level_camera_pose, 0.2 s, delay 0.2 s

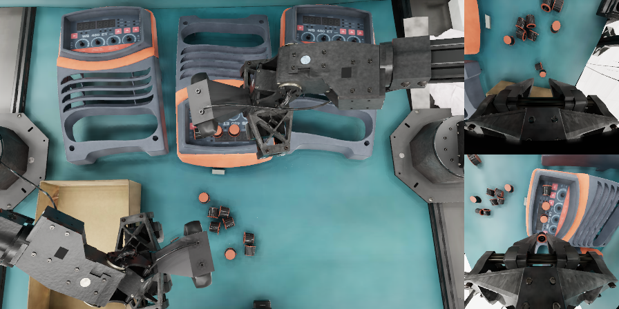R 47 545 170, -13 99 -1, -18 -1 98, 18. L -125 603 -65, 11 99 3, 22 1 -98, 34. Camera 675, 1 98 20, 100 -1 0
R512636292487599499482499598018 L469651234511599503522501402034

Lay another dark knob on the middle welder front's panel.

R512637293487599498482499598003 L469652233511599503521501402035
